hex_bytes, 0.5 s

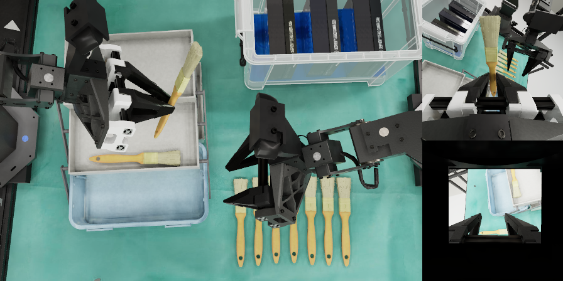R 15 597 47, -78 60 -17, 7 36 93, 47. L -76 523 151, 86 51 1, 26 -42 -87, 12. Camera 799, -2 98 18, 100 2 0

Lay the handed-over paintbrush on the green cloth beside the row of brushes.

90F9225BC8AEAE59EE4238A886F958631A9C6D0FFF
